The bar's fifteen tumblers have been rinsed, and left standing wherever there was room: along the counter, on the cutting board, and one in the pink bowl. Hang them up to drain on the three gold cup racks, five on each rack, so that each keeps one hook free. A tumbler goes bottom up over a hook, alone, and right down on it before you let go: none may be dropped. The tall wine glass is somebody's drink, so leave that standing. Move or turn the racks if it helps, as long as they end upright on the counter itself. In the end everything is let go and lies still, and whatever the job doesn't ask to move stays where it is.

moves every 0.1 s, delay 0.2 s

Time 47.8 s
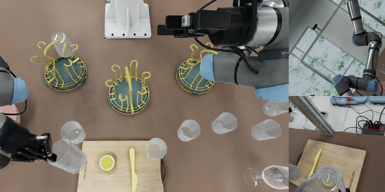C565 R450641263558575469422542454008 L508568318400500495497582557088

R567424527476475480492
R568416536474472478492
R567410544472470476492
R562409552472470475492
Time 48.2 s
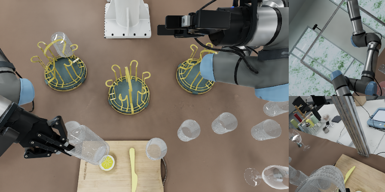C565 R464625268574560469438542434008 L508568318400500495497582557088

R554411557472470475492
R545416561472470476492
R537422563473472477492
R529430563474473478492
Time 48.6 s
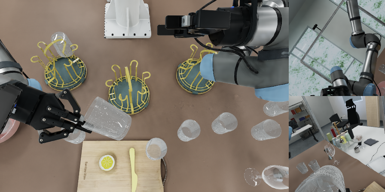C565 R479601281592533480469533411008 L508568318400500495497582557088

R521437561476475479492
R515445558478477481492
R510453553481479483492
R507461547483482485492
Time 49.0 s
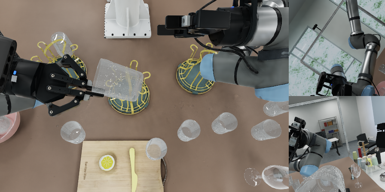C565 R484586294599516494491518402008 L508568318400500495497582557088

R504469540486485488492
R503477533489488490492
R502484524492491493492
R502490516495494495492
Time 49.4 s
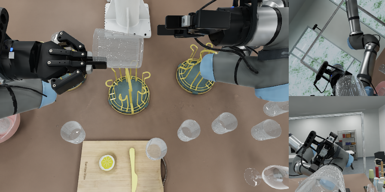C565 R485577306600503508508504400008 L508568318400500495497582557088

R502494510497497497492
R502497506
R503498504
R503498503
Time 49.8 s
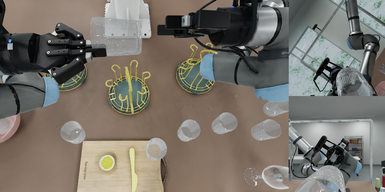C565 R485575308599500511511501401008 L508568318400500495497582557088

R502500502
R502500501
hold
hold
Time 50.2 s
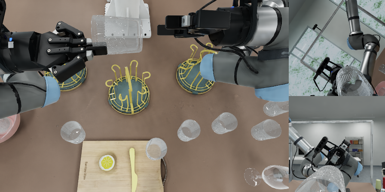C565 R485574309599500511511500401008 L508568318400500495497582557088

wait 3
L496504500
L492508499
L487512499
L483515500
L481517500
L481517500
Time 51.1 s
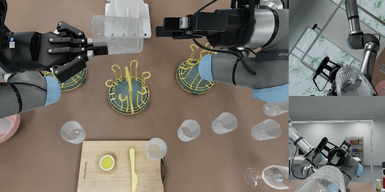C565 R486575309599500511511500401008 L506571318400500495497582557088

L484514500
L483510500
L482506500
L482504500
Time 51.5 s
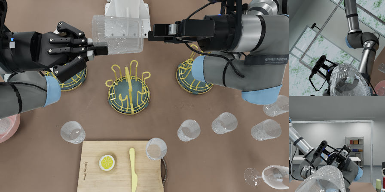C565 R486575309599500511511500401008 L503574318400500495497582557088

L482502500
L484502500501500500460
L486501500501500500460
L490501500500500500460
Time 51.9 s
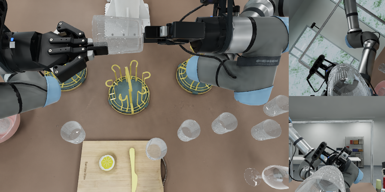C565 R486575309599500511511500401008 L499574318400500495497582557088

L492501500
L494500499500500500460
R501502502 L494499500500500500460
R501502502500499501536 L495499500500500500460
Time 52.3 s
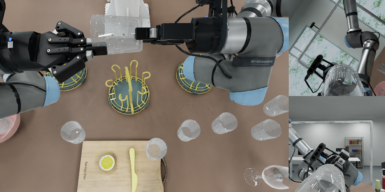C565 R485574308599500511511500401008 L497575318400500495497582557067

R501501502500499500536 L496498500500500500460
R502500502500499500536 L496498500
R502499502500499500536 L497497500
R502499501500500500528 L504497501
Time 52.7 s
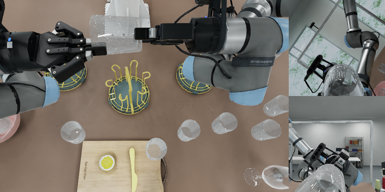C565 R485574308599500511511500401016 L496575318400500495497582557067

R501500501500500500513 L511498501
R501500501 L516498502
R500499501 L520498501
L521498501
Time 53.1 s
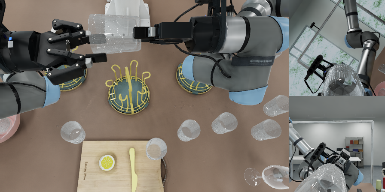C565 R486574309599500512512500401044 L497574318400500495497582557067

L519498501
R500499500500501500507 L517497500500497493490
R500497500500501500507 L515496500501493485490
R499496499500502500515 L513496499501490478490
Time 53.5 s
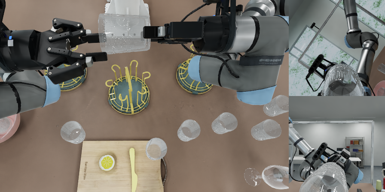C565 R486573309599500512512500401044 L502574318400502494498582557067

R499495499500502500515 L512495500501488473490
R499494499500503500518 L512495500501487471490
R499493499500503500515 L512494500502487470490
R499493499500503500517 L512494501502486470490
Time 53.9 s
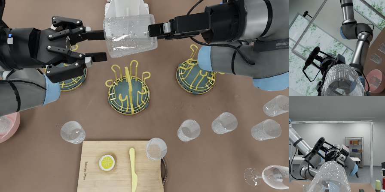C565 R486572309599500510510500401056 L504573318403519486508581558067

R499493498500503500514 L513494501502486470490
R498493498500503500517 L513494501502486470490
R498493498500503500515 L513494501501487469490
R498493498500503500518 L514494501501487469490
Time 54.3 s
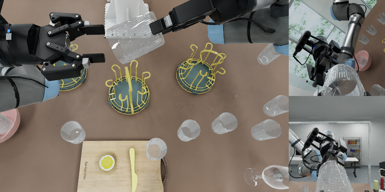C565 R486571309600500508508500400070 L507571317413543476521576561067

R498492498500503500515 L514494502502487469490
R498494498500502500510 L511495502501490477490
R498496499500502500507 L508496503501493484490
R498498499 L506498502500496491490
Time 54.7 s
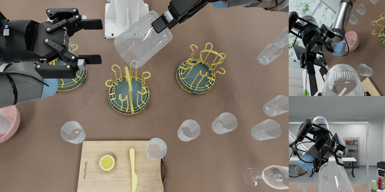C565 R486569309600500506506500400085 L509570317430563468532569565067

R498499499 L503498502500498495490
R499499499 L501499501
hold
hold
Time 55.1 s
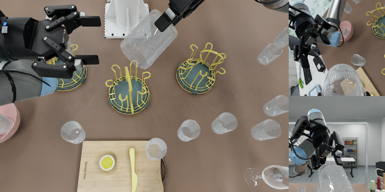C565 R486568309600500505505500400088 L511570318436569466535566567067

hold
hold
hold
hold
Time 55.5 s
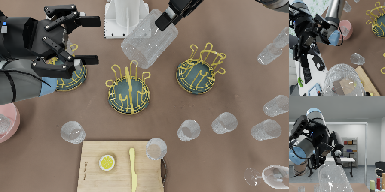C565 R486568309600500505505500400088 L511569318437569465535566567067

hold
hold
hold
hold
hold
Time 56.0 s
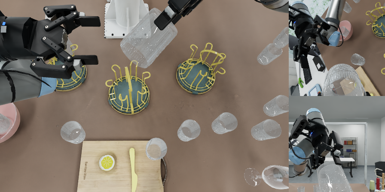C565 R486568309600500505505500400088 L511569318436569466535566566067

L500504499
L497512495502498497490
L494525491504497493490
L490542486506495488490
L487557485508494483490
L487573487510494477490
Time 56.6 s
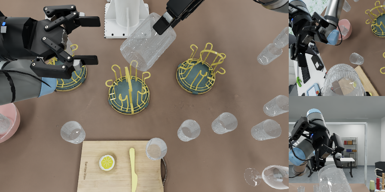C565 R486568309600500505505500400088 L510573316439572466536563569067

L488584493512494473490
L492592501514495469490
L496594511515497466490
L501592522516499464490
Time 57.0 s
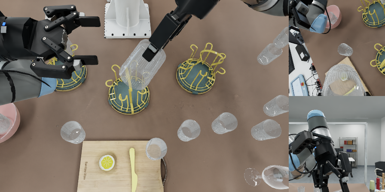C565 R486568309600500505505500400088 L507591313456585470543549576067

L506585531516501464490
L510575537516503465490
L512562539515504469490
L512547536513504474490
